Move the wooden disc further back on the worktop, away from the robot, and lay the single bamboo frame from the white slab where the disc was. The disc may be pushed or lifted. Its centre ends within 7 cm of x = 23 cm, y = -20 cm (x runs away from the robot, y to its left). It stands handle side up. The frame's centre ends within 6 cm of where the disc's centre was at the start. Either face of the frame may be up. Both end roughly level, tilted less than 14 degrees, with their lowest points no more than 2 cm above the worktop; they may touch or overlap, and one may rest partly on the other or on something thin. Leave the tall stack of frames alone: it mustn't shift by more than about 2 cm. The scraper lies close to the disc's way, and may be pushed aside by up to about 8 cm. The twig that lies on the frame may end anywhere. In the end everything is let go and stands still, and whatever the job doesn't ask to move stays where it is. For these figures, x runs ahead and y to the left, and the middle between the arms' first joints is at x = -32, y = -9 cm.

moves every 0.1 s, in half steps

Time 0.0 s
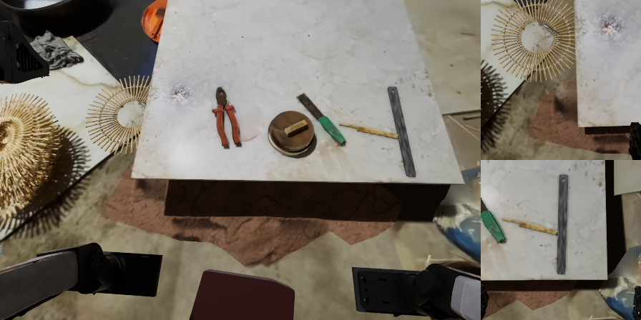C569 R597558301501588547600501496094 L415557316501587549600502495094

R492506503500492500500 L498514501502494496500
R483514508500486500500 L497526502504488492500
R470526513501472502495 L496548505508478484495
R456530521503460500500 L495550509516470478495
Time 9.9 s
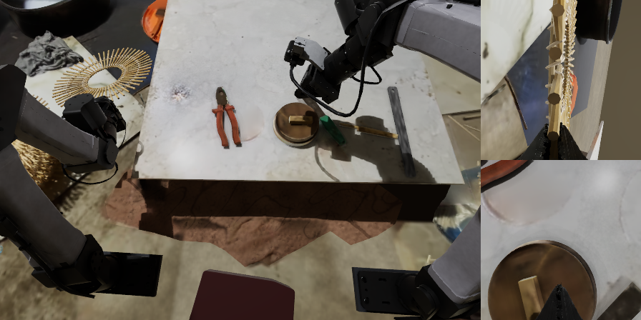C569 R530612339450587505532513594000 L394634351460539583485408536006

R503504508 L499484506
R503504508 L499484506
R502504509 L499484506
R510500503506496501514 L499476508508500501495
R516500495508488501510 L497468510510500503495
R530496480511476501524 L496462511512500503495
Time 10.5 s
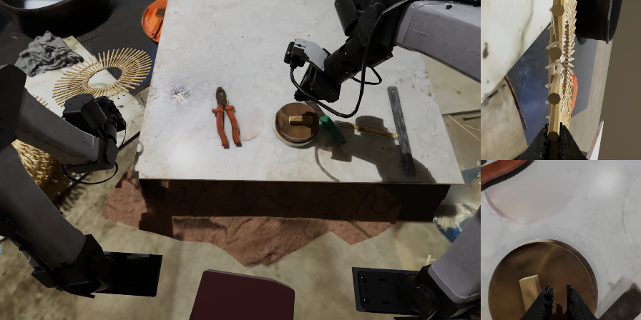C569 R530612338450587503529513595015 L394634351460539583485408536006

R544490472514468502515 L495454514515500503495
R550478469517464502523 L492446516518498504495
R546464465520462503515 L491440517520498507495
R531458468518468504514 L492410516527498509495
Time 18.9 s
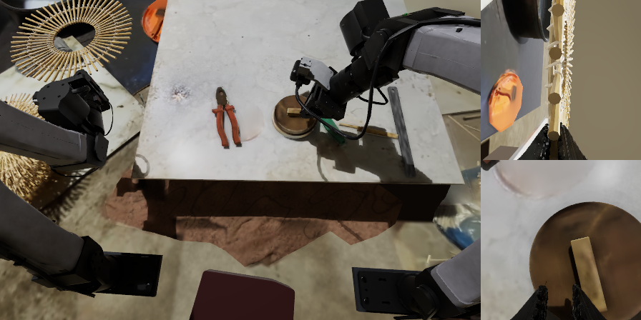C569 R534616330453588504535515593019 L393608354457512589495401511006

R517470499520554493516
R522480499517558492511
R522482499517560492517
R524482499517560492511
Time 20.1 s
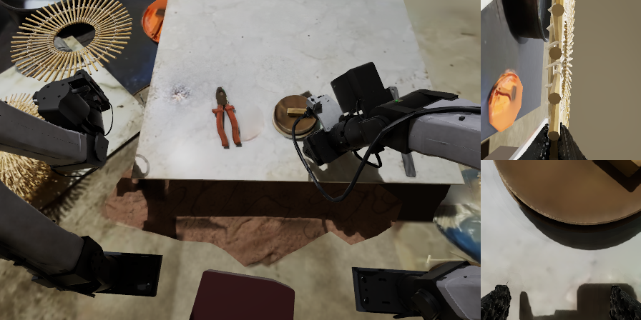C569 R543627313476594524585508552066 L393608354457512589495401511006

R498492537520510500500
R497496532517508499500
R499504528516506498500
R501506527514506499500
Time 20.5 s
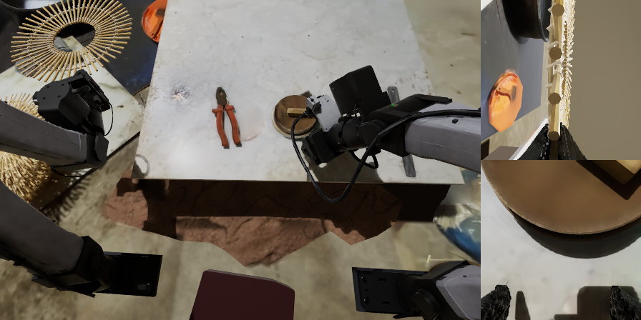C569 R542629314476593526586507551066 L393608354457512589495401511006

R499506528514506499500
R498502530514506499500
R499496528514506499500
R501490527514504499500
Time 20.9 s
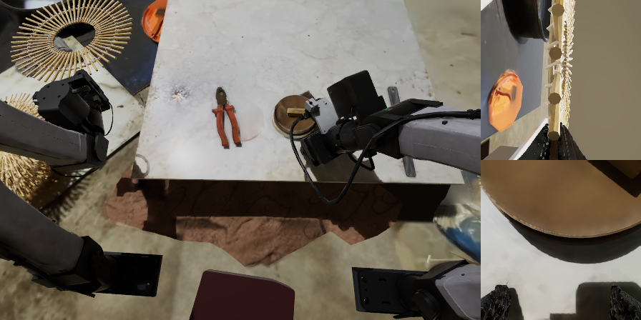C569 R542632314476593527586507551066 L393608354457512589495401511006

R499488526514504499500
R500488523513504497500
R500488523513504497500
R500488523513504497500
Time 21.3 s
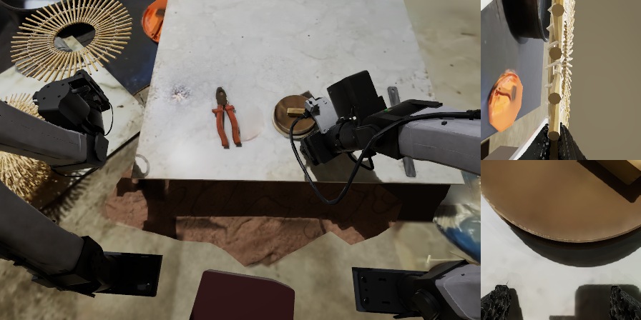C569 R542631315476593529586506551066 L393608354457512589495401511006

R500488520512504499500
R501490514507504500500
R502492509
R501494504
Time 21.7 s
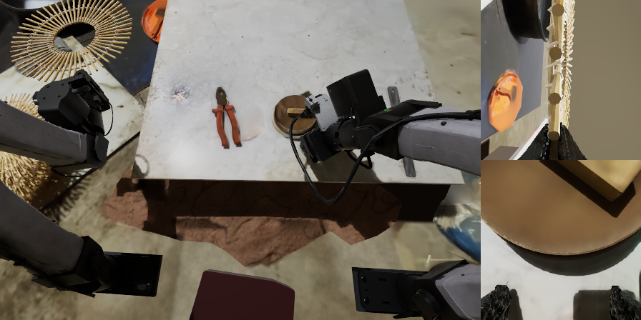C569 R542631317477592532587504550066 L393608354457512589495401511006

R500494503
R498494501
R498496501
R498496501
R498496501
R498496501
R498496501
R498496501
R498496501
R498496501
R498496501
R498496501
R498496501
R498496501
R498496501
R493496510
R486496518
R479494529
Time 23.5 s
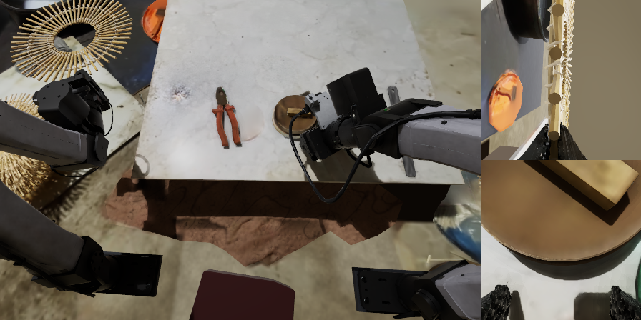C569 R542630318477592533587504549066 L393608354457512589495401511006

R474500532
R467514533496508498500
R462524532492516496500
R457526536491524495500
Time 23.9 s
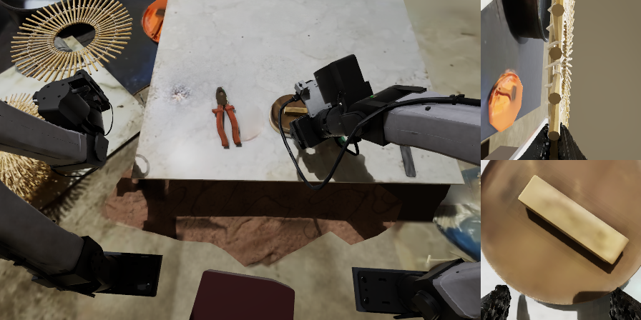C569 R535627325476590537588504547066 L393608354457512589495401511006

R456524538492530496500
R462526539491540495500
R469526542491546495500
R474528545490552493500
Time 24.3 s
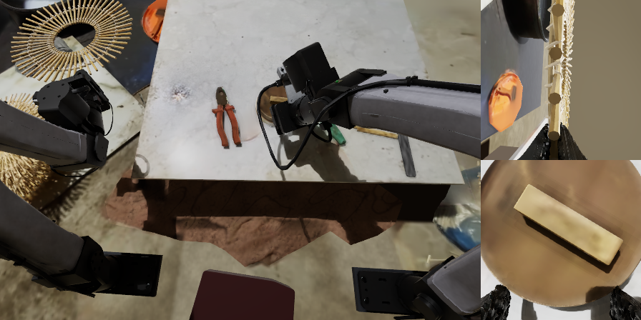C569 R525626333480589541594506533066 L393608354457512589495401511006

R481532545490556493500
R492536542488560491500
R499538538487562490500
R508538540487562490500
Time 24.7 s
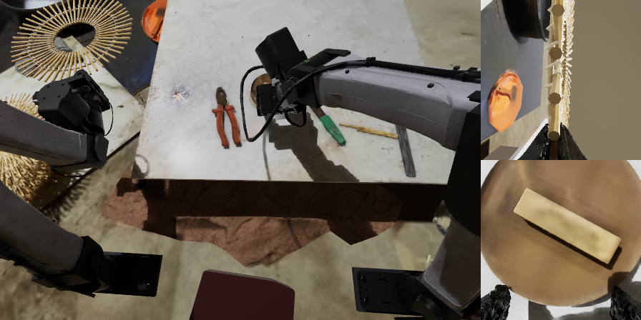C569 R518626342489589544599509507066 L393608354457512589495401511006

R513538540489562489500
R526542543487560487500
R533548543485558487500
R547550542483552485500
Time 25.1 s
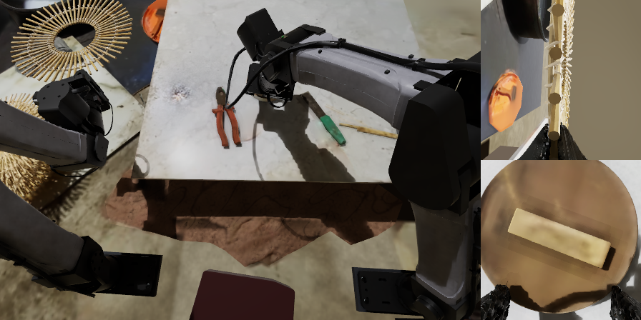C569 R514625353498589546598512481066 L393608354457512589495401511006

R556552533482546483500
R562554518482536483500
R566556510482528483500
R564556504481522482500
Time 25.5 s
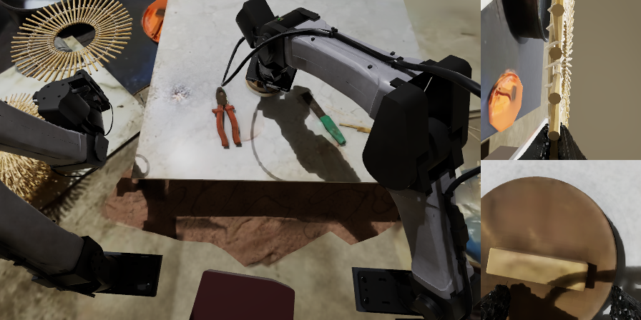C569 R517625359504589544593512466066 L393608354457512589495401511006

R556552507484518482500
R554552504484516482500
R553554500484516482500
R549552495485512484500
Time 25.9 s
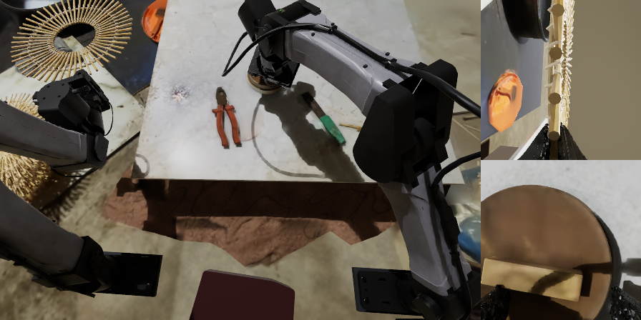C569 R518625362507590543592512461066 L393608354457512589495401511006

R550552497485512484500
R552552498485512484500
R551552504487512483500
R551554501487512483500
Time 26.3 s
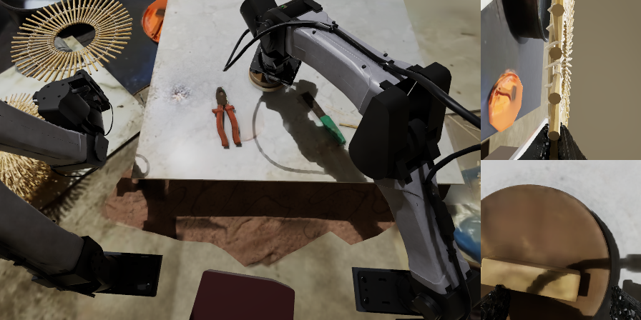C569 R519625364508590543590512459066 L393608354457512589495401511006

R548554493487510483500
R544552489485508484500
R543552487485508484500
R541552488485506484500
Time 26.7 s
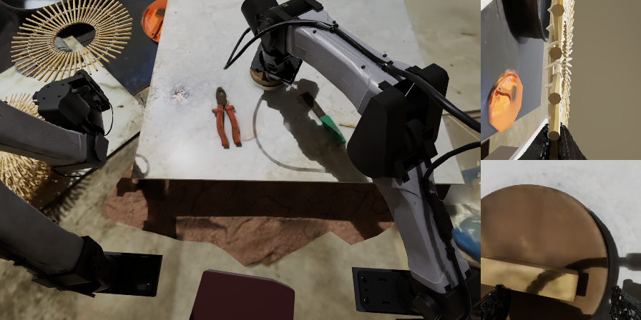C569 R520625365508590543590512458066 L393608354457512589495401511006

R541552488488506484500
R539552488486506485500
R536552485486504485500
R531550484486504488500
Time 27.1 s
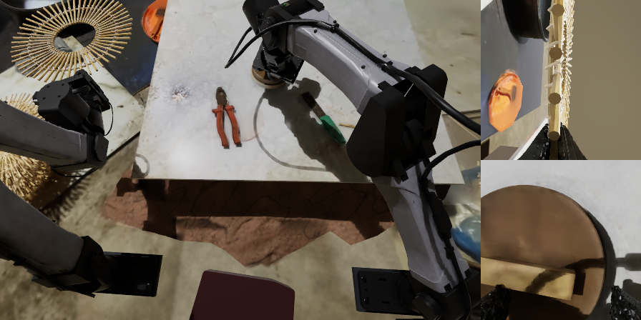C569 R522625366511589543589511456066 L393608354457512589495401511006

R527550482486502488500
R525552481484502489500
R525552481484502489500
R520520477493492488500
R516490472499484486500
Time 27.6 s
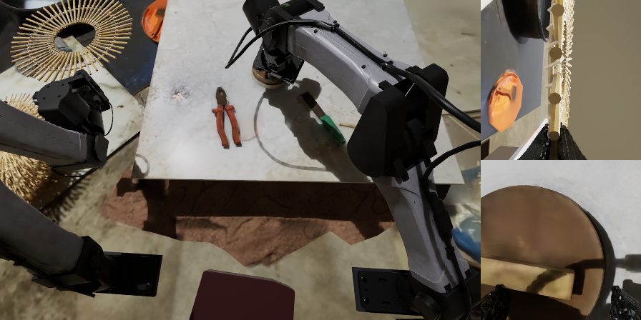C569 R522625366511589544589510456066 L393608354457512589495401511006

R502468476509474483491
R482446483517464482490
R448444502525456486474
R422440520533452490479
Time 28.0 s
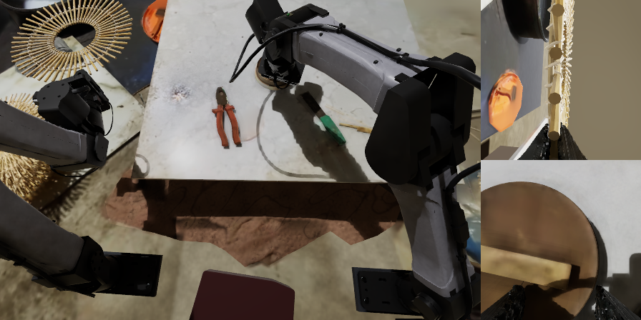C569 R525624364515586549594502466042 L393608354457512589495401511006

R400438534538448494467
R386438539542446498477
R375448548541448504483
R367454554542452506494
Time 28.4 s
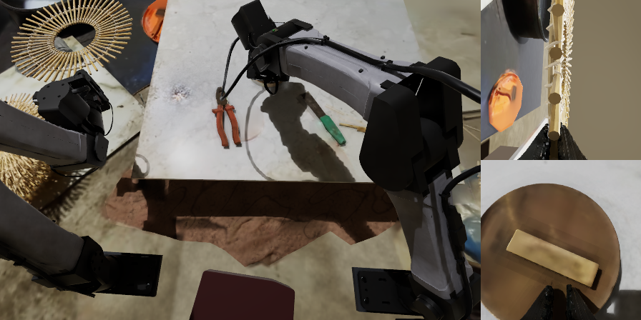C569 R516623368510579560599499486010 L393608354457512589495401511006

R379462553539460508500
R392478553535466509500
R398492548530468510500
R415512540525472509500
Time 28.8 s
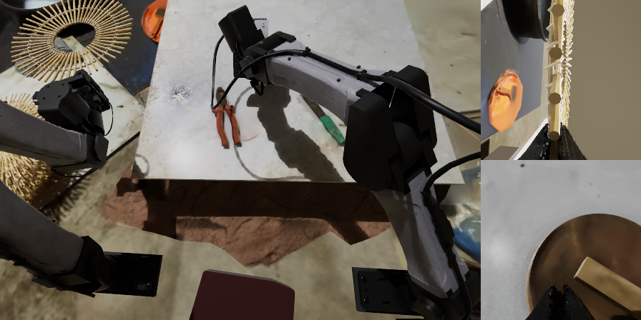C569 R506624375503570571600499497008 L393608354457512589495401511006

R427530526516476508500
R441548515509480505500
R448564505504482505500
R466564496497482502500
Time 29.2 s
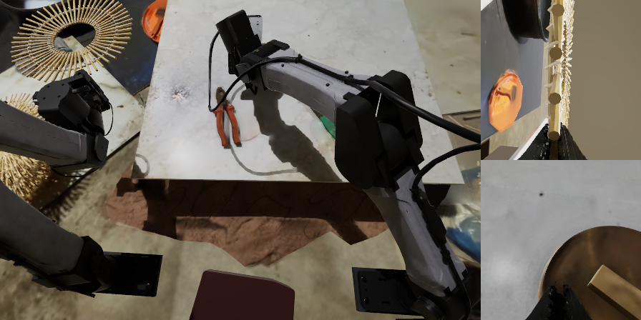C569 R503624381500563578600503498008 L393608354457512589495401511006

R485564484492482499500
R502564476489480499500
R516562472485480497500
R532562470481482495500
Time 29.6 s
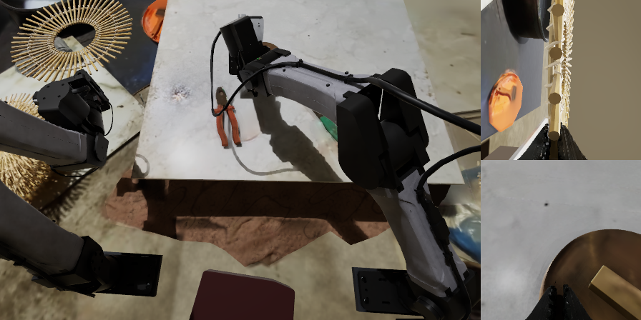C569 R503624382496558582600506501008 L393608354457512589495401511006

R544564469477484493500
R554564469477486490500
R560564469477488490500
R547564469477488490500
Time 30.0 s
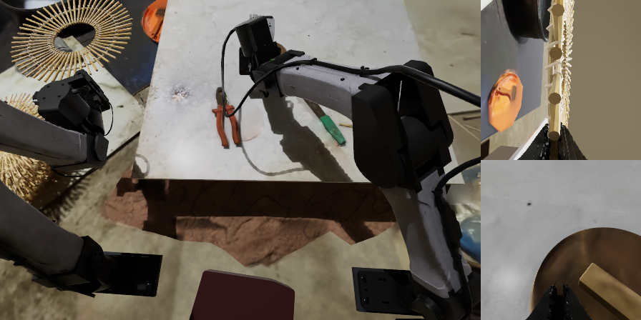C569 R509624382494558582600507503007 L393608354457512589495401511006

R541564468477488490500
R537564466477488490500
R538562464477488490500
R534562466475490491500
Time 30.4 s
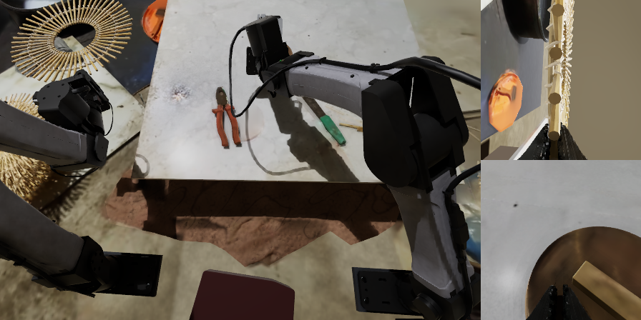C569 R513624382494557582600507503007 L393608354457512589495401511006

R532562466475490491500
R530562464475490491500
R532564463474490489500
R535564463476490488500
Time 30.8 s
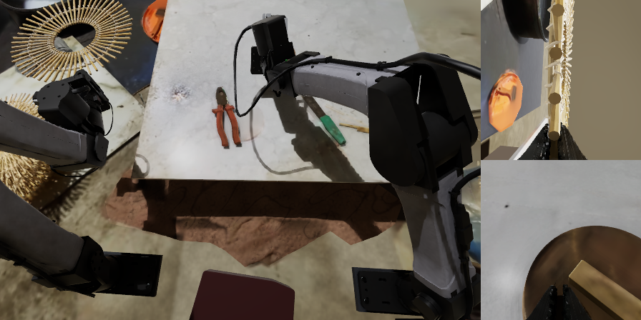C569 R516624383493557582600507503007 L393608354457512589495401511006

R533562464476490488500
R529562462476490488500
R522562463474490489500
R516562462474490489500
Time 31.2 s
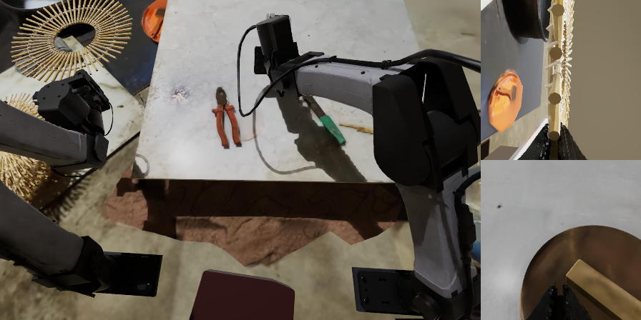C569 R518624383493557582600507503007 L393608354457512589495401511006

R516562462474490489500
R515562461475490491500
R516562462474490489500
R516562462474490489500
R516562462474490489500
R516562462474490489500
R513524465476490485500
R510486467475488481500
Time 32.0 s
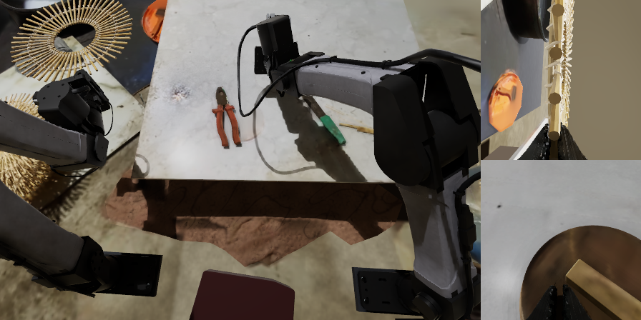C569 R518624383494558582600506504007 L393608354457512589495401511006

R507464480477486467531
R498442494483484458531
R487434510493482452540
R478430530503480452531
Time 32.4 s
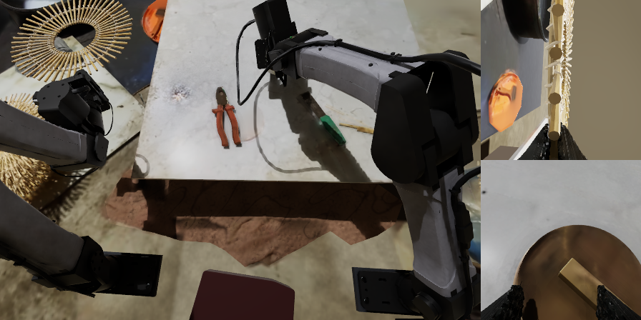C569 R521619383503566575599487507057 L393608354457512589495401511006

R472448532507478450540
R469462532508478451530
R465486524507478457516
R462500519510480464500
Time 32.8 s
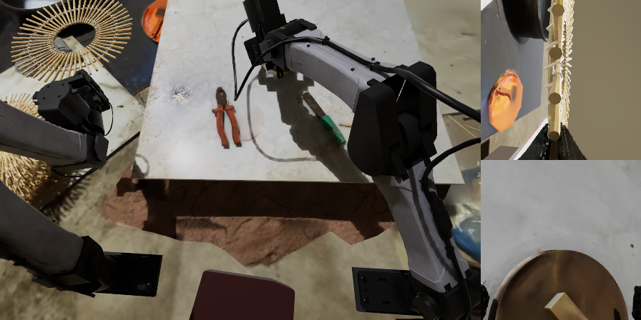C569 R521619389513565575593467512094 L393608354457512589495401511006

R463490514510482477500
R461484512513486487500
R459468519516488495500
R461478518516488498500
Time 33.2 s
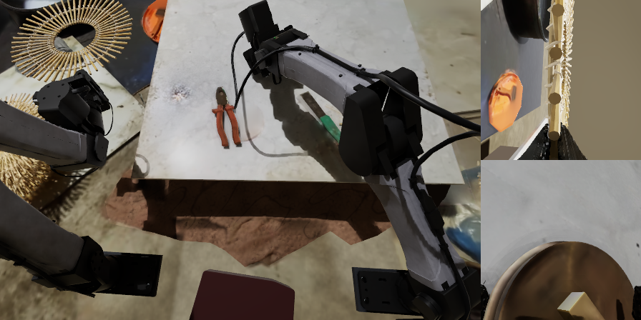C569 R522625389518564575588455517094 L393608354457512589495401511006

R461486518516488501500
R461492512514488502500
R462500509512490503500
R462506506511490504500
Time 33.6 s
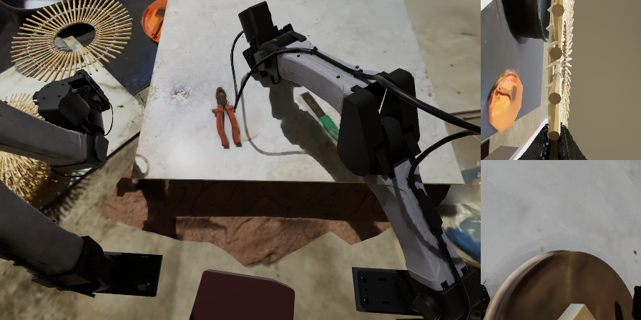C569 R521625390519561577587454515094 L393608354457512589495401511006

R462512504508490504500
R463518501505490504500
R464518500504490502500
R463518498504488502500
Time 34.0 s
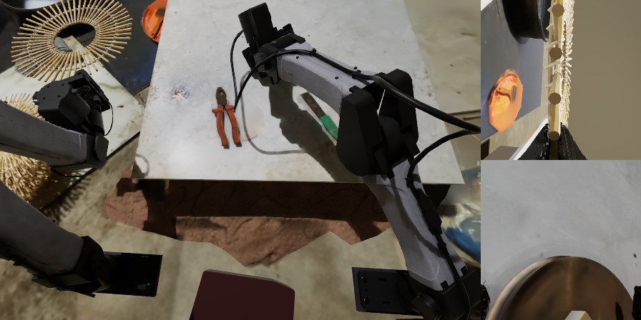C569 R521625391519560578588454514094 L393608354457512589495401511006

R465516497502488503500
R464518495501488502500
R465518494501488502500
R465518494501488502500
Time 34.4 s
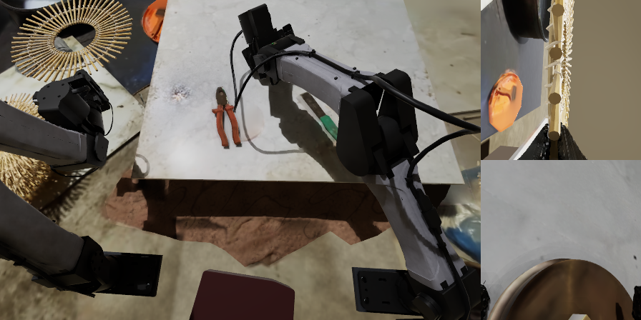C569 R521625392519558579588454513094 L393608354457512589495401511006

R467518493498488501500
R468516492497488500500
R468518492496488501500
R483516488496488501500
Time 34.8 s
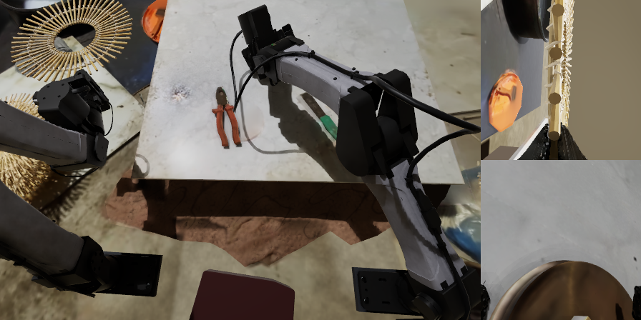C569 R521625392518558580588454513094 L393608354457512589495401511006

R497512487496488501500
R518510481496490501500
R534506479492490499500
R542506476488490497500
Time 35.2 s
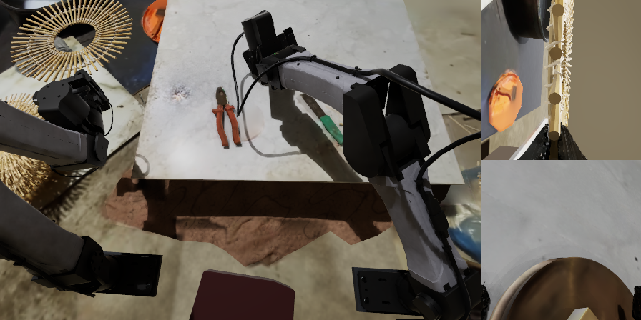C569 R521625391515554583589457513094 L393608354457512589495401511006

R553506480486492495500
R561506481487494493500
R569504482487496490500
R565504486487498490500
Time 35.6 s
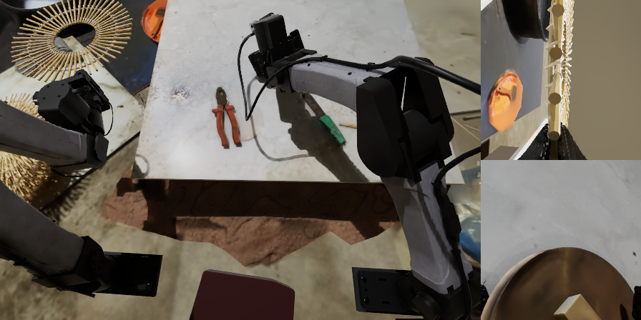C569 R524625389510555583590459516094 L393608354457512589495401511006

R567504486487500490500
R569502488489502489500
R572502485487504487500
R569502488487504487500
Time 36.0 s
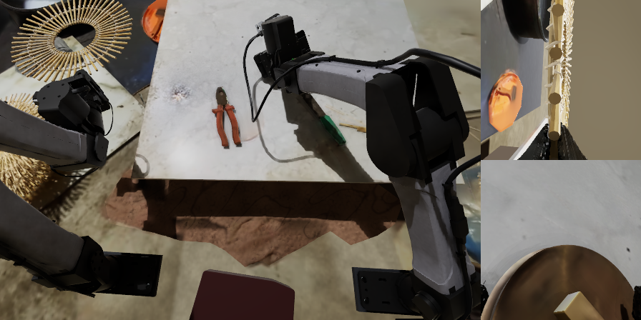C569 R527625389509555583589459518094 L393608354457512589495401511006

R566502487487506487500
R566502487487506487500
R570502486487506487500
R573502487487506487500
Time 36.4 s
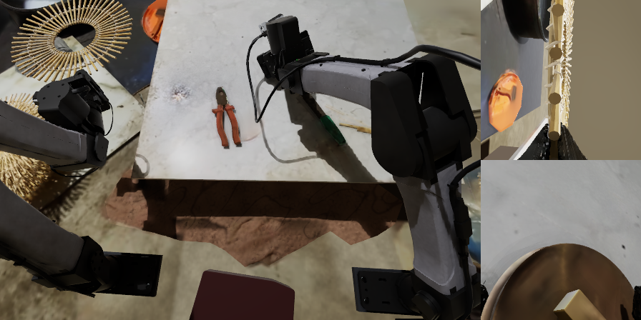C569 R529625388508555583589459518094 L393608354457512589495401511006

R573502487489506489500
R564502488489506489500
R557502489489506489500
R553502490489506489500
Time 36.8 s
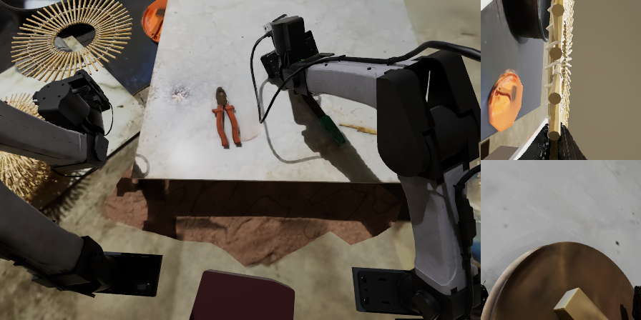C569 R532625388508555583589459519094 L393608354457512589495401511006

R553502490489508489500
R553502490489508489500
R553502490489508489500
R553502490489508489500
R553502490489508489500
R527488492489508489500 L517502489500506500495
R498476494487508490500 L535502480500512500495
R492470496489508489500 L537502476500514500495
R492444493490508497500 L561496468501522502495
R493418488495506509500 L576480464506528501495
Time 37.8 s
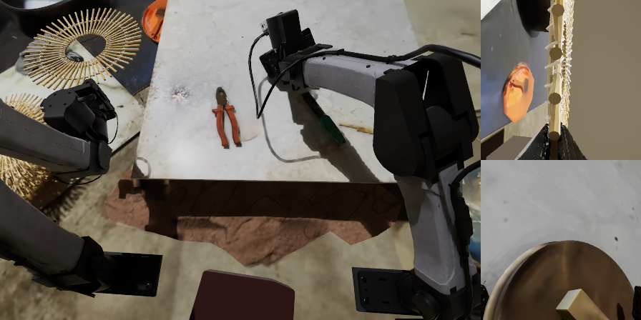C569 R531625387512560579587456520094 L398613350462518591494402517006

R492392486498506517500 L588470460507534502495
R500370480501506524500 L592462459510536503495
R508346474503506530500 L592460459512536503495
R505346484510504530500 L566466472512528503495
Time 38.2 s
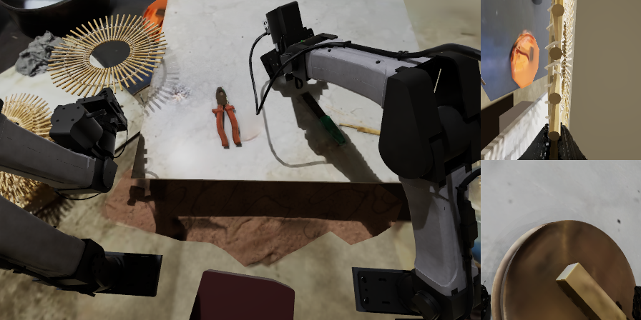C569 R532622383512567573589460522094 L410612344476519595496402519006

R502356496515504526500 L541470484510518503495
R509356495516506528500 L545468480510520503495
R512376496514506525500 L544468479510518503495
R532366483515506529500 L566472467510526503495
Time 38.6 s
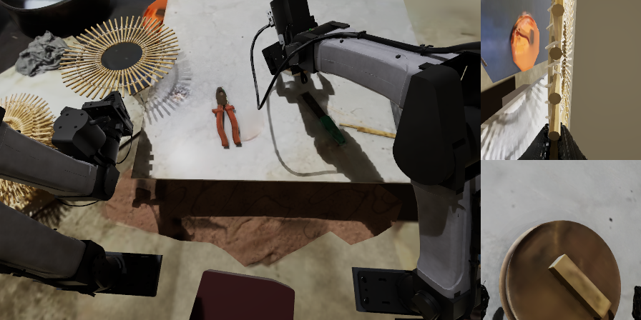C569 R532617380509570571591466522094 L416612341484519597498402519006

R549352475517508535500 L576474462508530501495
R542356483519508531500 L561474468508524501495
R542348486521508534500 L567470466510526503495
R524366492523504530500 L547470476510520503495
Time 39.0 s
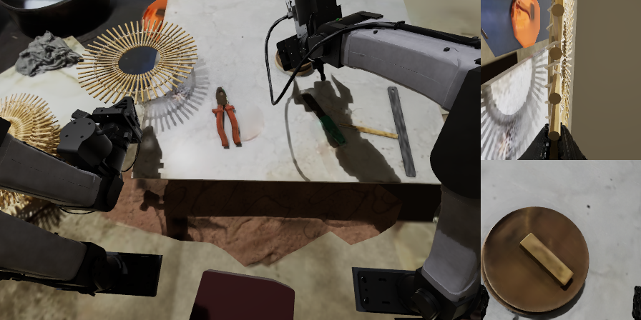C569 R540611375506571570594473520094 L425612337495520598500402520006

R531378478519504531500 L562476465508524501495
R540372477520504533500 L571478458508528501495
R549360475521506534500 L587480449507534502495
R534362489524506532500 L563476464508526501495
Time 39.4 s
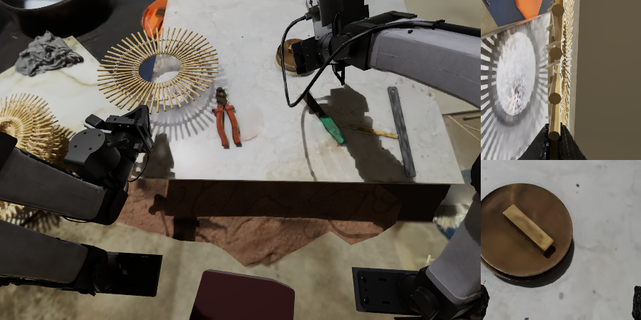C569 R546609369502574567596480520094 L434613332505521598502402521006

R514370499525504526500 L539472478510518500495
R508386497523502523500 L543478474508518501495
R514396489520502523500 L565482460506526501495
R523390485519504525500 L585482447506534501495
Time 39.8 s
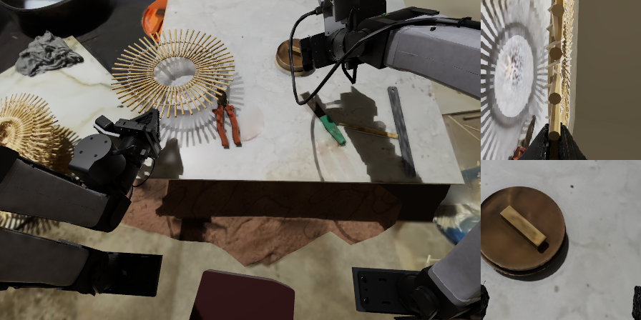C569 R549606367498574568597485519094 L443611329517520596504402520006

R522382493523504523500 L562482460506526501495
R513384500523504520500 L561490458504526502495
R504394502522502516500 L564494456501526502495
R500404503521502514500 L579496445501532502495
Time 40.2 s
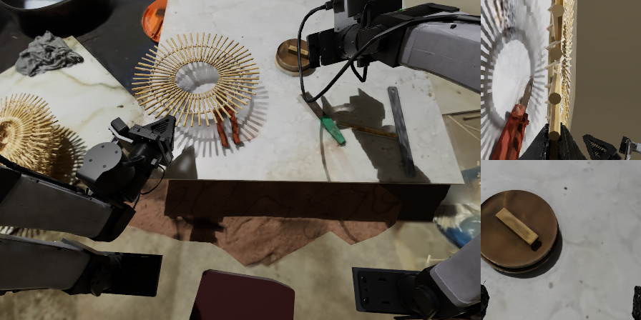C569 R551603366496573568598488518094 L454610324531519593506402518006

R501406502521502514500 L557494456501524502495
R501404502521504514500 L554500456500524503495
R502410503520504513500 L560502454498526504495
R502426503517502509500 L576504444497530502495
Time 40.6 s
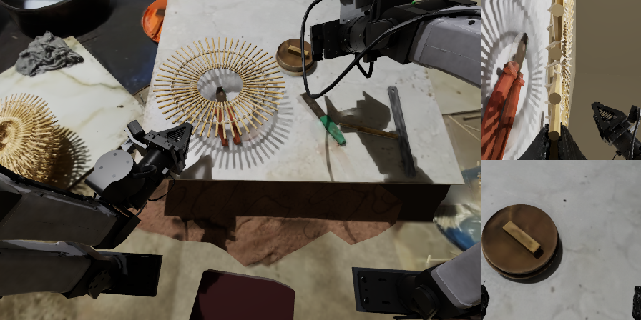C569 R551596366494569572598491516094 L465610318544518588509402516006

R501450504512502506500 L556504455498524504495
R499474506507500502500 L551506458497522502495
R498488507 L557504459497524502495
R498492507 L574504448497528502495
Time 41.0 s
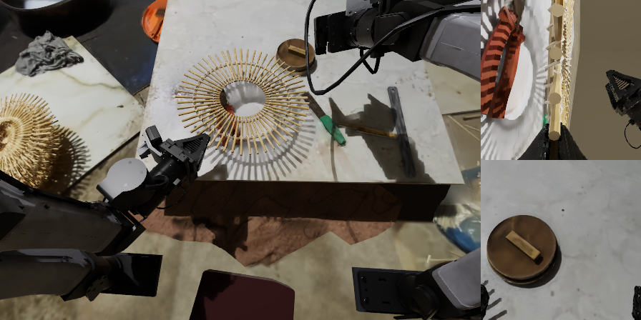C569 R551592366493567574599493515094 L475611312555521581512402517006

R498490507 L559500462498522501495
R499492506 L558498468498522501495
R499492506 L563498467498522501495
R499492506 L576502457497528502495
